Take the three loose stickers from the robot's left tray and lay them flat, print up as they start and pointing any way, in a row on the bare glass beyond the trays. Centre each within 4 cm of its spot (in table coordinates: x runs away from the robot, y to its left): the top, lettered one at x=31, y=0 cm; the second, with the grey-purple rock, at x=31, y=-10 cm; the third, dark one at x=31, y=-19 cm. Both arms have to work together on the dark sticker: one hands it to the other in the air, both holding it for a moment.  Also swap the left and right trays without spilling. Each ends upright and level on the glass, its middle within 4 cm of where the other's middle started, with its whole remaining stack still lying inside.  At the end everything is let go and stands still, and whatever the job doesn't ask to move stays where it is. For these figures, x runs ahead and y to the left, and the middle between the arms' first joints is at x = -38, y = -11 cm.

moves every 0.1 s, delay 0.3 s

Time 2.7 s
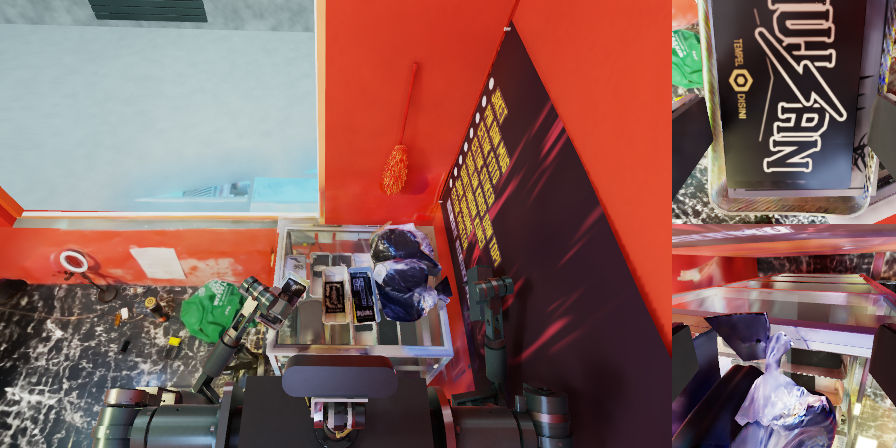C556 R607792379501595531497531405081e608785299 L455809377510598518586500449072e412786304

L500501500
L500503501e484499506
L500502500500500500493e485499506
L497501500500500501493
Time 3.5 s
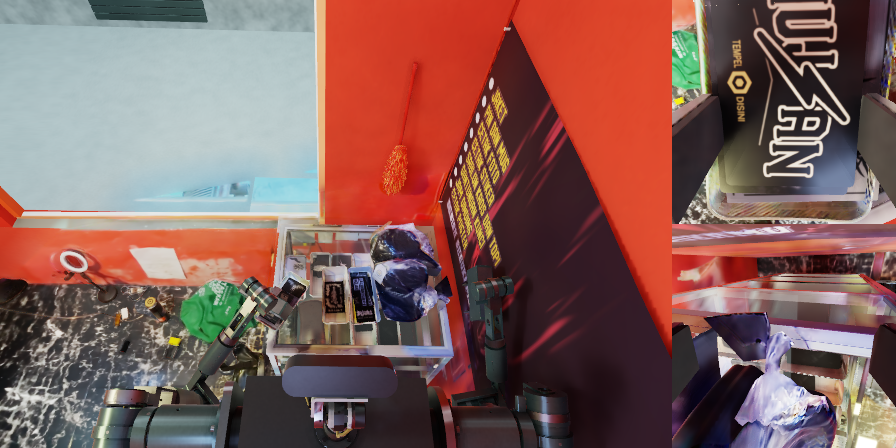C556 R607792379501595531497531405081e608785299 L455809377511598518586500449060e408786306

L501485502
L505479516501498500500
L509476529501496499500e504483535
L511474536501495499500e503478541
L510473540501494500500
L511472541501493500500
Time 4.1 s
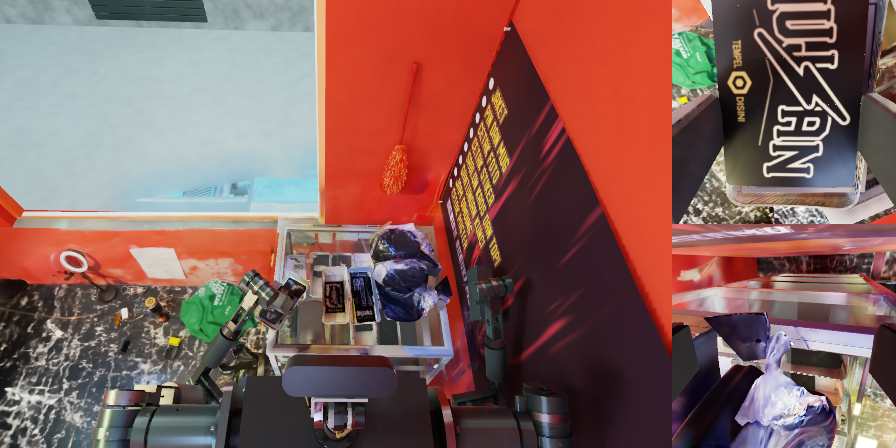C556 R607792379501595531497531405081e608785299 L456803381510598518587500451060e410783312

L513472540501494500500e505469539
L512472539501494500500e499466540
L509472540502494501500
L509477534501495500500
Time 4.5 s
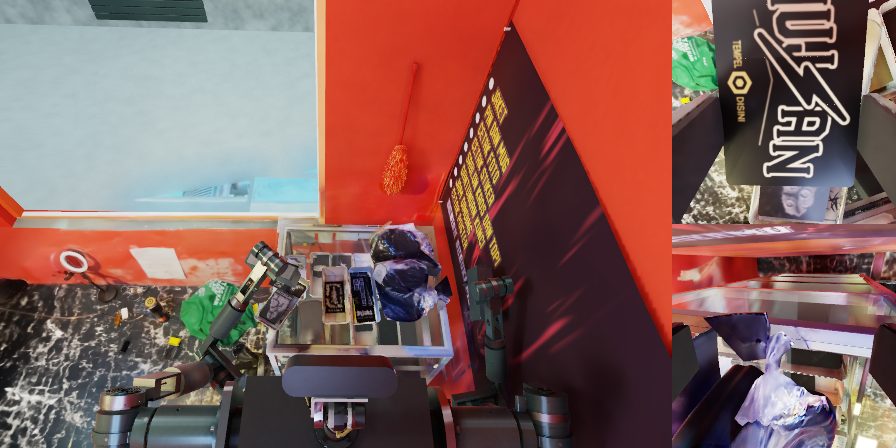C556 R607792379501595531497531405081e608785299 L461792397509598519591500459060e415772328

L508481526501496500500e498472524
L504489514e492483516
L499497504
hold
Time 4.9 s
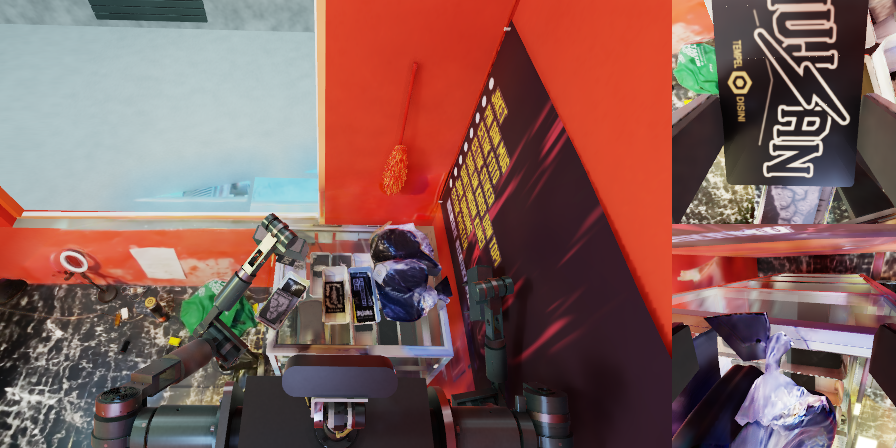C556 R607792379501595531497531405081e608785299 L466782412507597521594500467060e417760341

hold
hold
hold
L502502502e500499501
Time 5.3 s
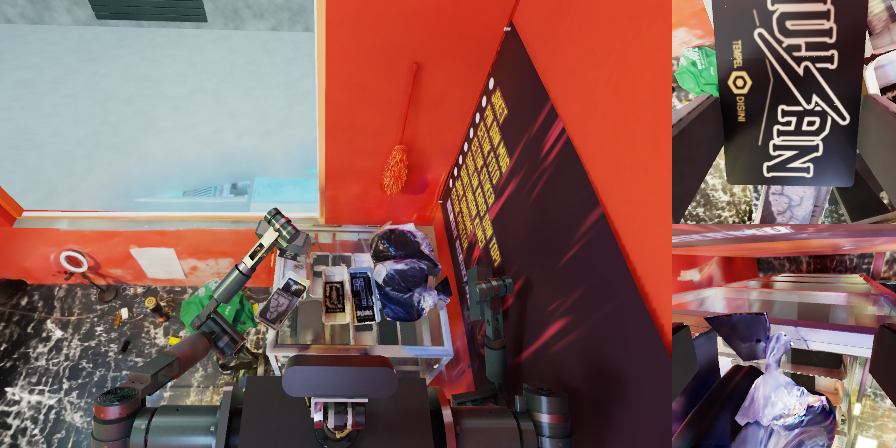C556 R607792379501595531497531405081e608785299 L467780415507597522595501468060e416756345

L507509508e501496503
L513518515499500499500e503493505
L518526519e505490507
L518532522499498500500e506487508
L515538524499497500500e507485509
L511541525500497501500e507485509
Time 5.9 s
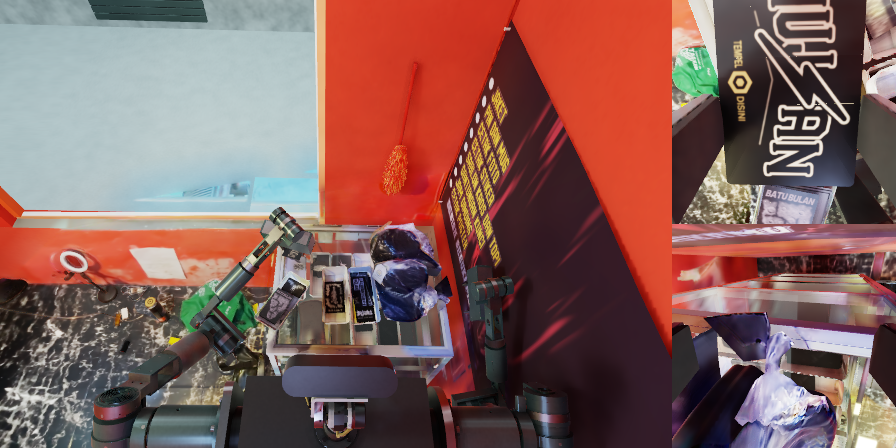C556 R607792379501595531497531405081e608785299 L471786419508597522595500468060e416754346

L506540525500496501500e507484509
L499539522500495501500e507484508
L493535520501494500500e505487506
L491528518501495500500e504489505
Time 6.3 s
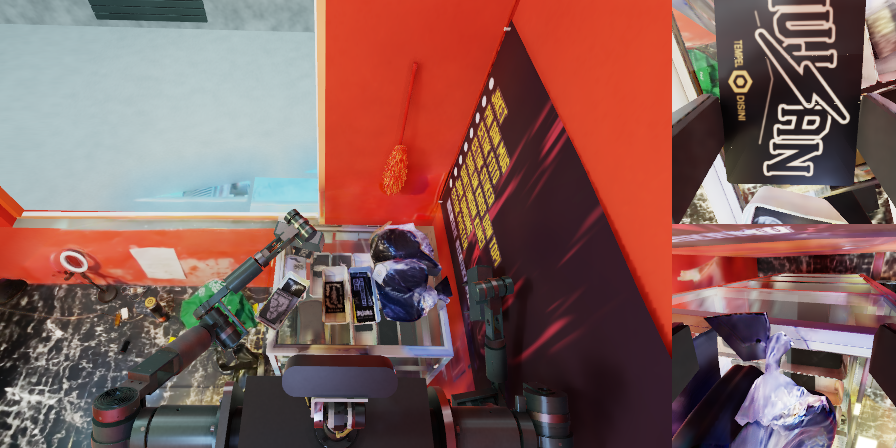C556 R607792379501595531497531405081e608785299 L478803430507597521596499472060e419748349

L491520513501496501500e505490504
L493512507e503494502
L497504503e501498501
hold
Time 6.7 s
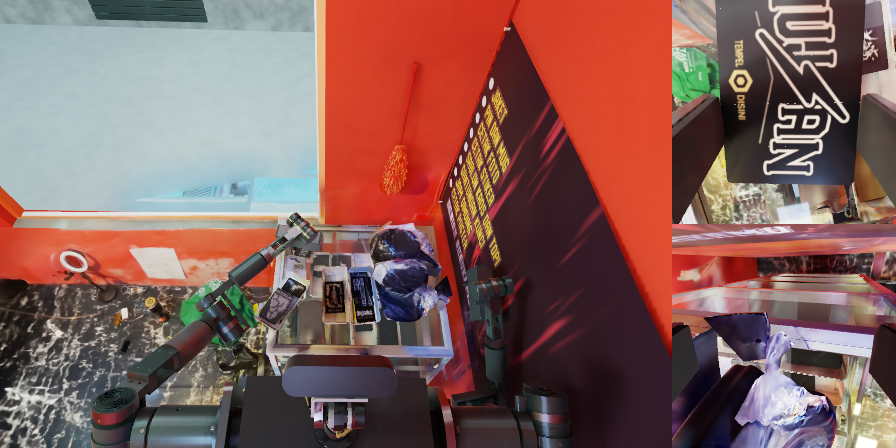C556 R607792379501595531497531405081e608785299 L476817438505597523598500479060e421743352

hold
hold
hold
L500500500500500500514
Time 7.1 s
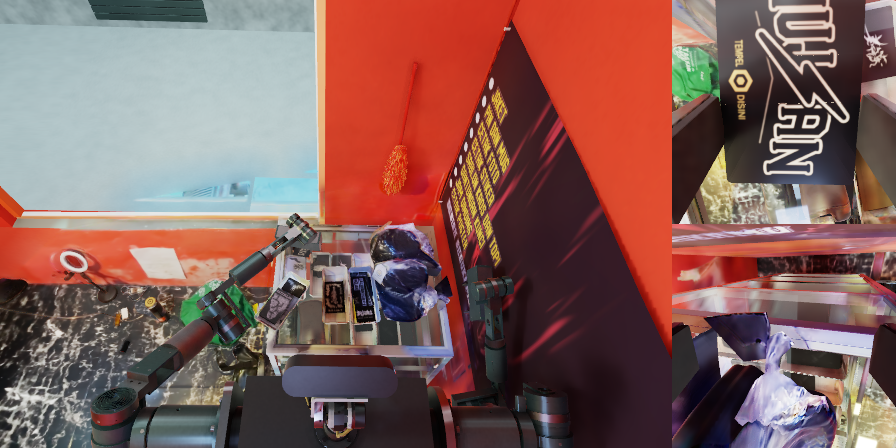C556 R607792379501595531497531405081e608785299 L475819440504597524598500481060e422742352

L500500500500500500511
hold
hold
hold
hold
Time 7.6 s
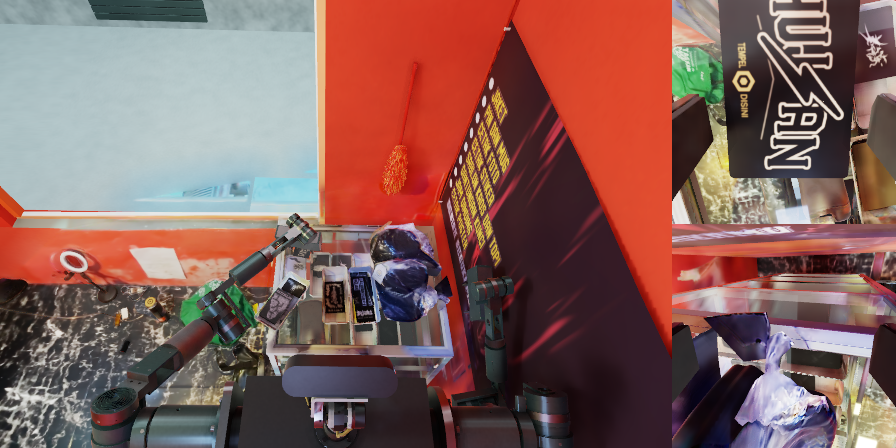C556 R607792379501595531497531405081e608785299 L475819440504597524598500481072e422742352

L499491498500500500509
L499482495500501500509
L495477481500505500500
L490475467499508500500
L486477462499509500500e457519494
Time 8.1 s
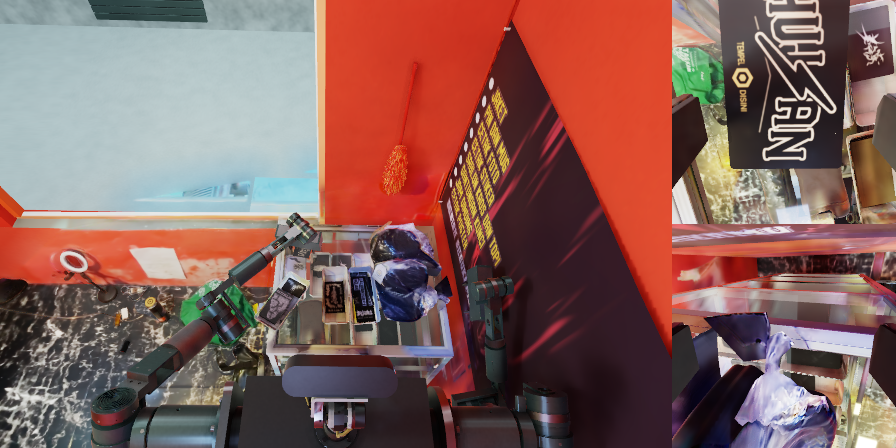C556 R607792379501595531497531405081e608785299 L475816439505597524598500480079e419743352

L487475461500509500500e460514494
L485475461500509501500
L487475460499509500500
L487474460499509500500
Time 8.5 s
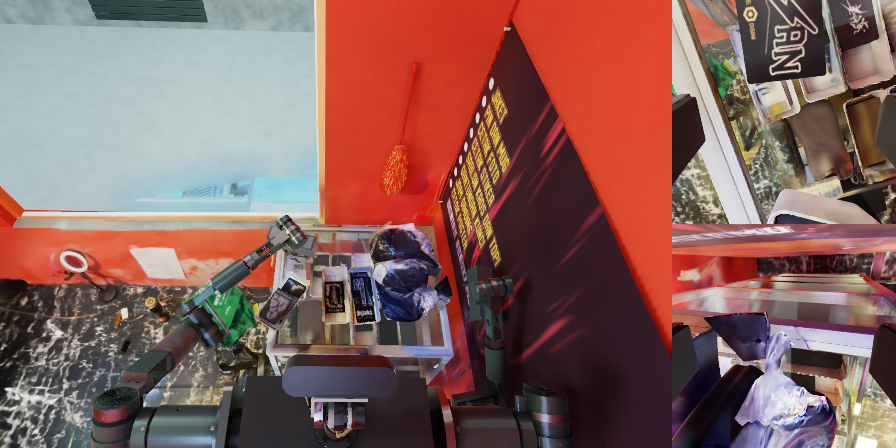C556 R607792379501595531497531405081e608785299 L471804425507597522595500469080e406750350

L487474460500510500500
L490479467500508500500
L491483474499506500500e493507493
L496491487500503500500e500506495
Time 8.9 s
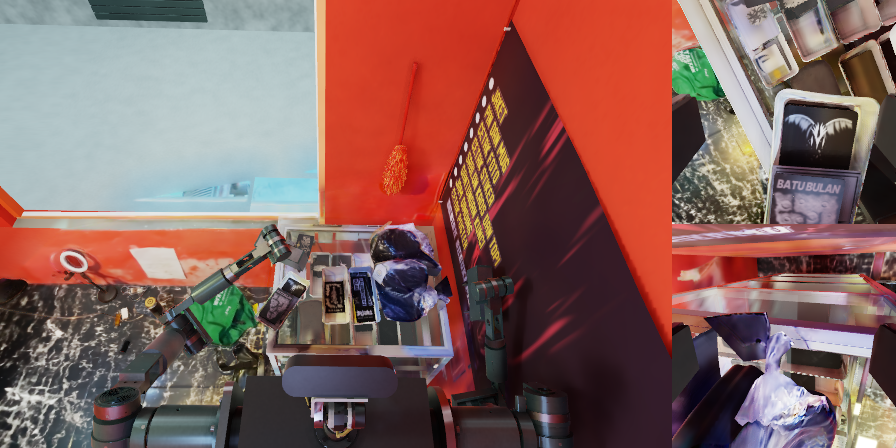C556 R607792379501595531497531405081e608785299 L465792407510598520590500456080e395754347

L500498497
hold
hold
hold
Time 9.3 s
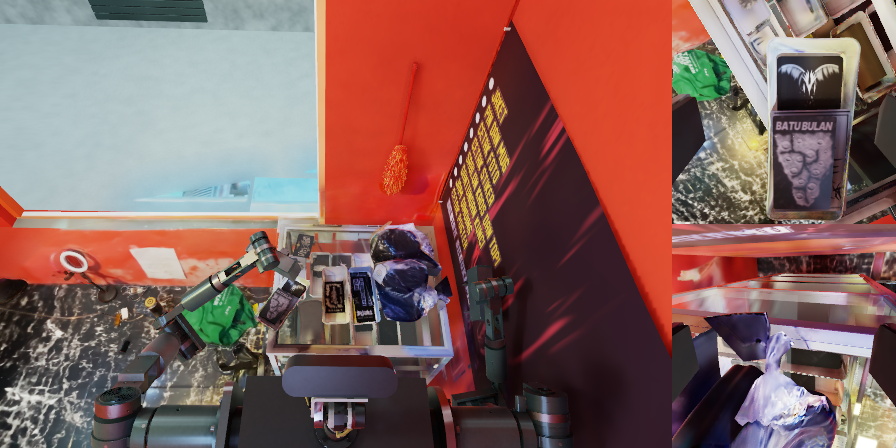C556 R607792379501595531497531405081e608785299 L461787398511598518586500449080e390757344

L494515490e488507492
L482547462501500501500e461522472
L475566432e444528455
L480553434497501500500e454519461
L490524467497502500500e479507482
L496504494
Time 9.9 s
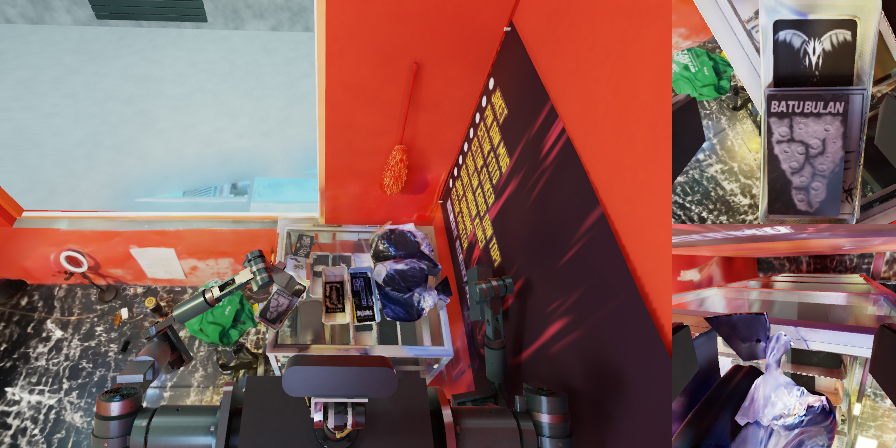C556 R607792379501595531497531405081e608785299 L457799388511597521586501450080e382762338

hold
hold
hold
L500503500500500500495
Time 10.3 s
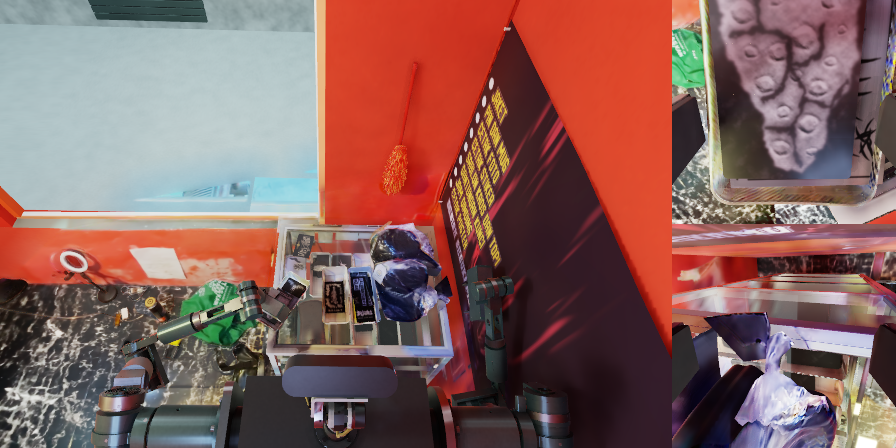C556 R607792379501595531497531405081e608785299 L453809375511598518586500449080e372766329

L499506500500500500495
L499505500500500500489e507511490
L500502500500500500490e508510492
L501501498
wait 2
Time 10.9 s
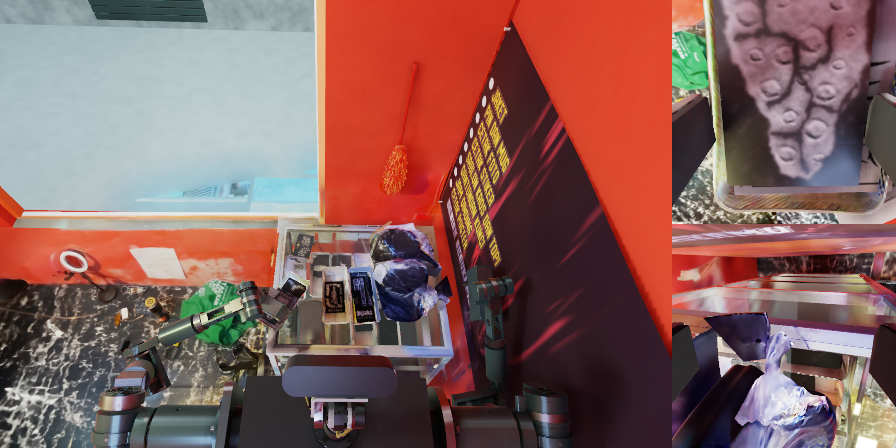C556 R607792379501595531497531405081e608785299 L453810376511598518586500448069e373768328

hold
L500501500
L500502500
L500501500500500500493e507508493
L500500500500500500493e508508494
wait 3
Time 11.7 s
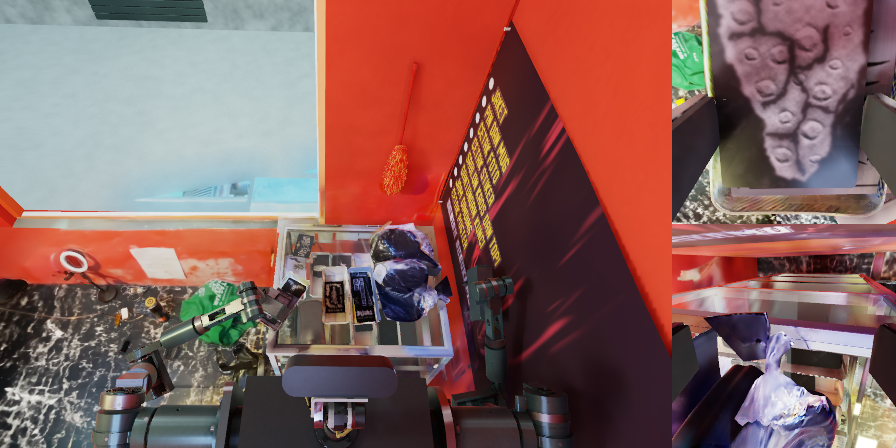C556 R607792379501595531497531405081e608785299 L453810376511598519586500449064e374770326

L501492501500500500506
L502483503
L512477518501497499500e525501511
L521473531503495499500e537499517
L527471535504495498500
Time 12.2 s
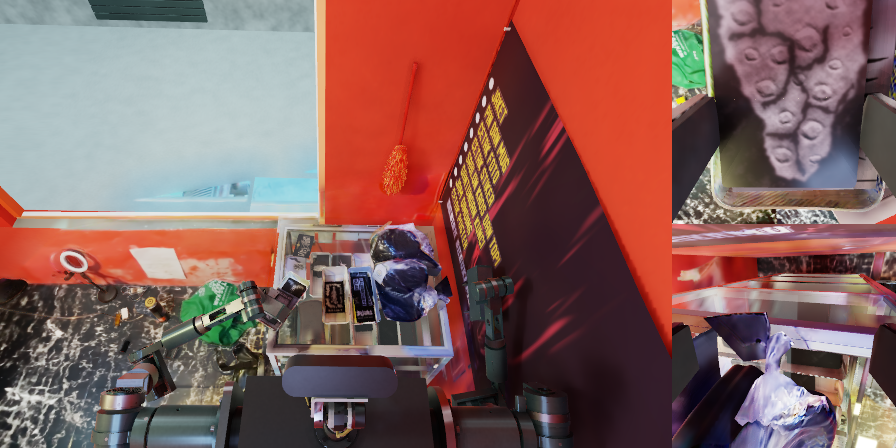C556 R607792379501595531497531405081e608785299 L453809376510598518586500448064e376770327

L527470537504495498500
L527469538503495498500
L527469538503494499500e537481523
L526468539504494499500e536479521
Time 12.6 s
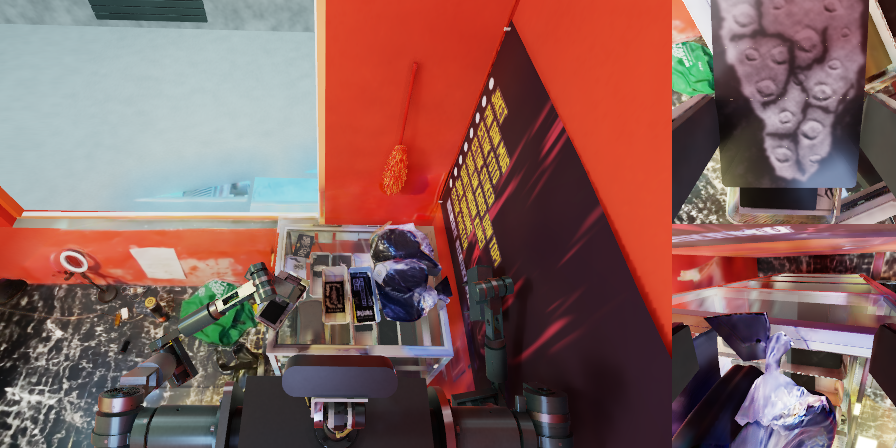C556 R607792379501595531497531405081e608785299 L462797388511597522589500454064e389767334

L527470537504495498500
L522474531503496499500
L518479525502496499500
L510488514
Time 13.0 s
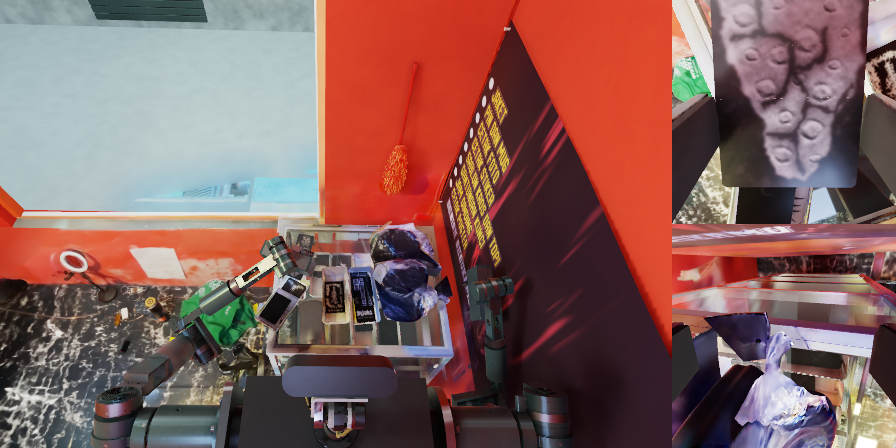C556 R607792379501595531497531405081e608785299 L473784404511595528593501462064e403759344

L503497503e499494504
Le496497503
hold
hold
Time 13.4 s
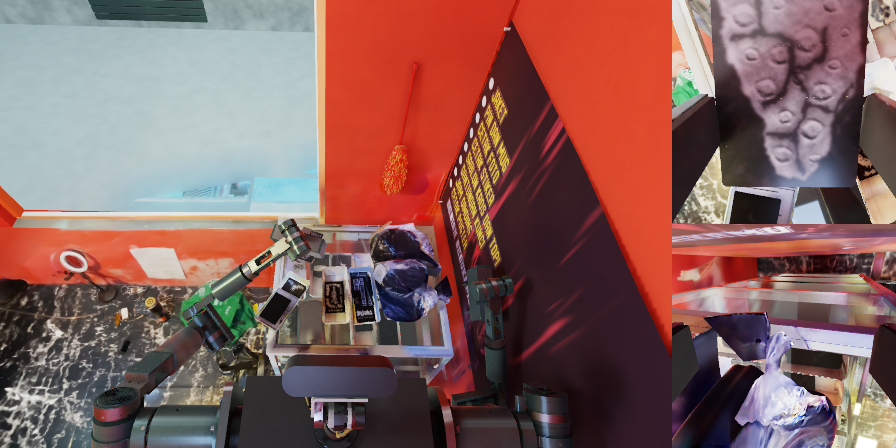C556 R607792379501595531497531405081e608785299 L480777413511594531594500466064e411751349

L502503502e502499500
L509511507e504498501
L517521513500498499500e509496502
L523529518500497499500e513494503
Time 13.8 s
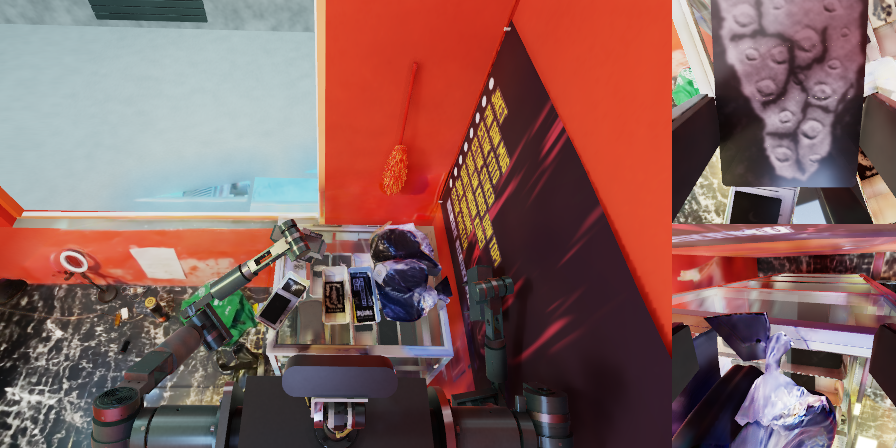C556 R607792379501595531497531405081e608785299 L480778413511594531594501467064e410750350

L525537521500497499500e516492503
L524541523501496499500e518491503
L520543524501496500500e520490502
L515543524502496500500e520489502
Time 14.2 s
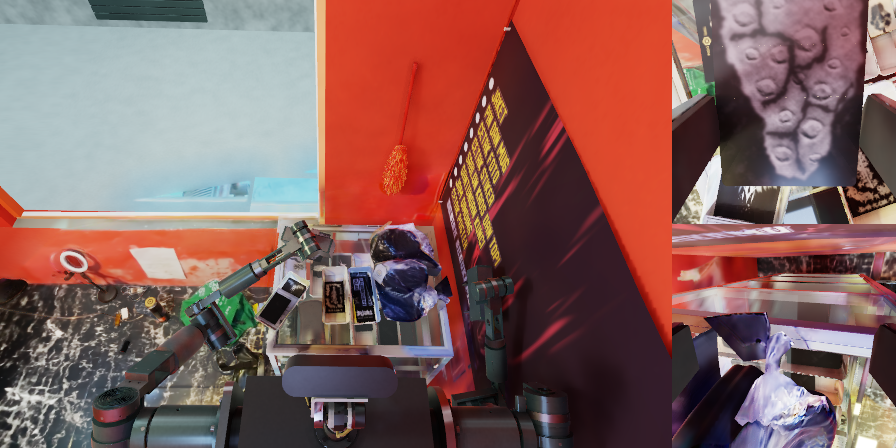C556 R607792379501595531497531405081e608785299 L487786418511594531595499469064e413749350

L510540523503496500500e518490502
L504535521503497501500e517491501
L500527518503497501500e515492500
L498520513502497501500e511494500
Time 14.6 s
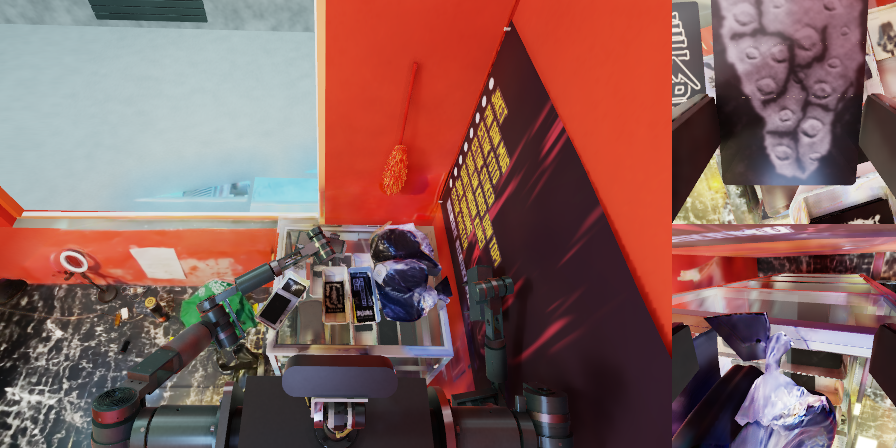C556 R607792379501595531497531405081e608785299 L497807430511593535597498475064e422745351

L499511507e506496500
L500503503e501499500
hold
hold
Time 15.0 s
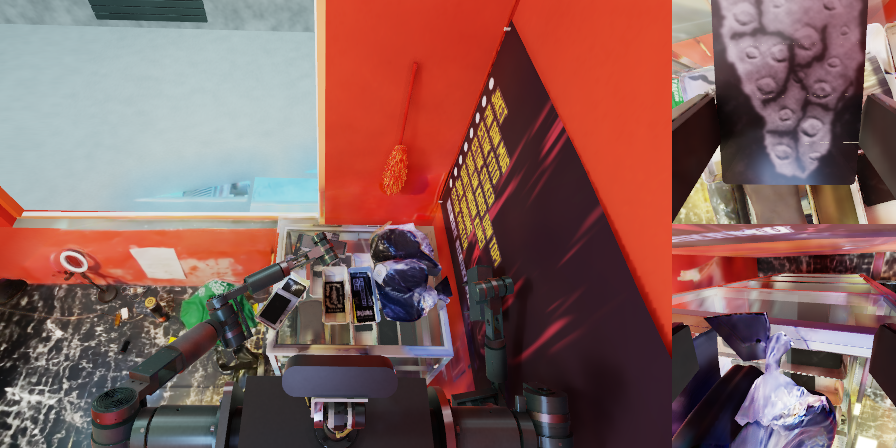C556 R607792379501595531497531405081e608785299 L497818437508592539598500479064e428742351

hold
hold
L500500500501500500514
L500500500501500500511
hold
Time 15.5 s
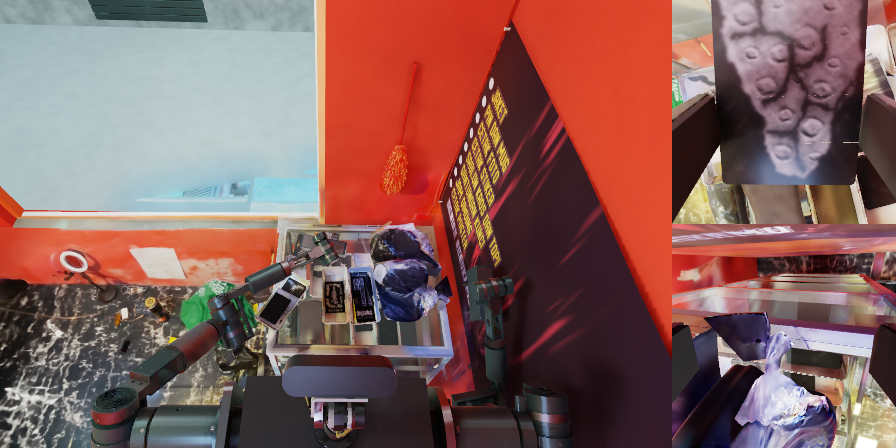C556 R607792379501595531497531405081e608785299 L497818438508592539598500479064e429741351

hold
hold
hold
L499492498499500500469
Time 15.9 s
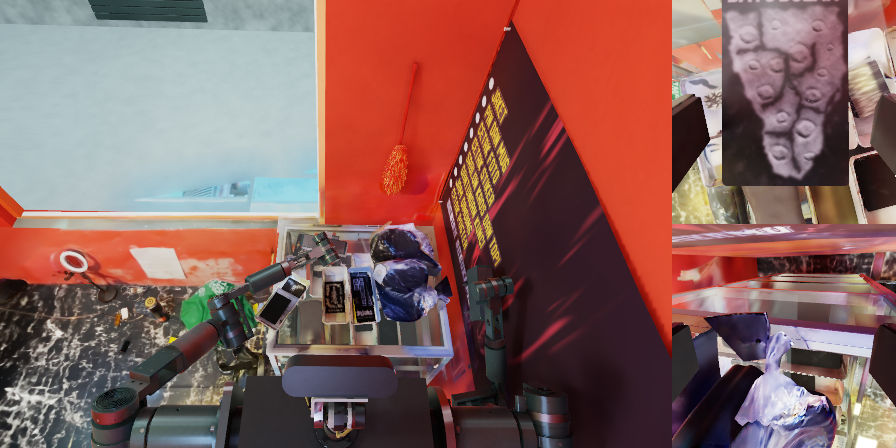C556 R607792379501595531497531405081e608785299 L498817438508591540598500479076e428741351

L498483497499501500469
L490479486494504502490
L483477474489506504500e488504501
L479475471487507505500e489503501
L481476469486507504500
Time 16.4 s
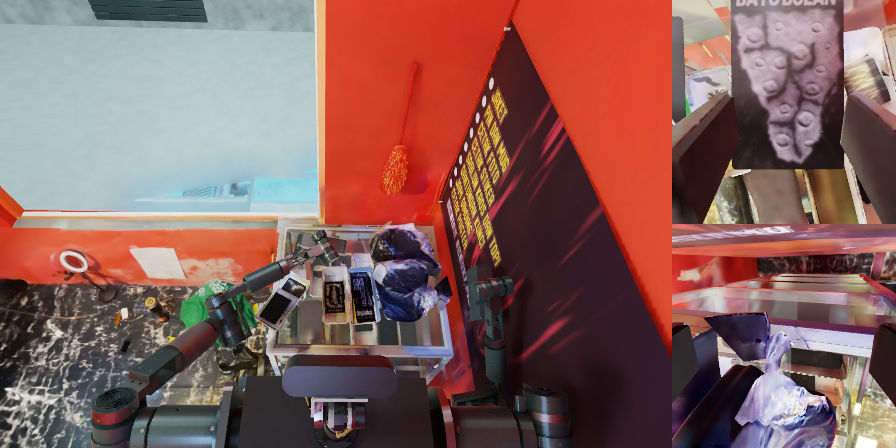C556 R607792379501595531497531405081e608785299 L496814435508593537597501477047e426741352

L480475469487507504500
L479475470487507504500
L478476470487507505500
L478475469487507505500
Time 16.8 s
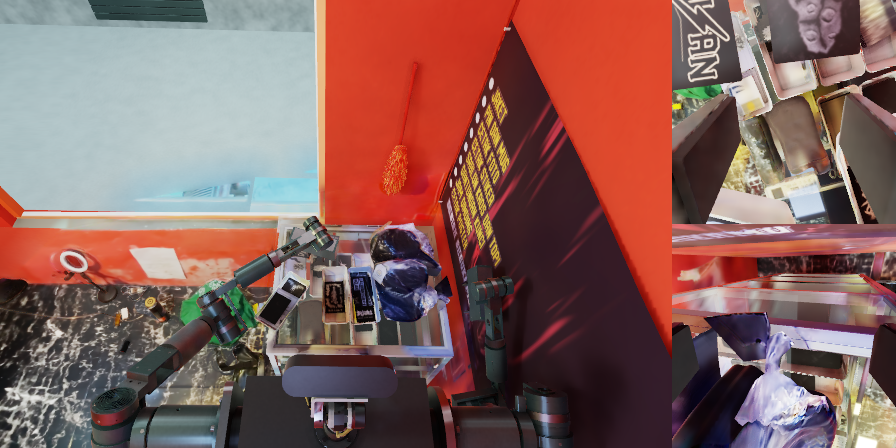C556 R607792379501595531497531405081e608785299 L487803422503599516594503467046e421741353

L479475470487507505500
L479475469487507505500
L483479474489506504500
L486484480491505503500
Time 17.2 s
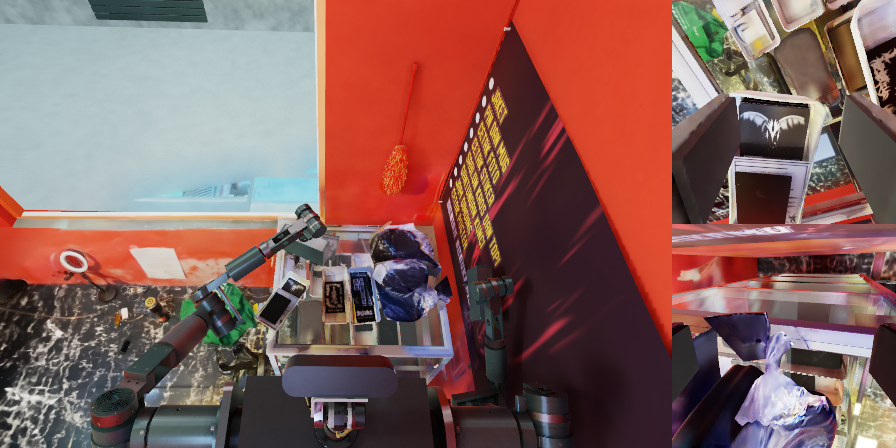C556 R607792379501595531497531405081e608785299 L477793408496600495590502456046e418737355

L492492490496503502500
L499498499e496496502
Le497496502
hold
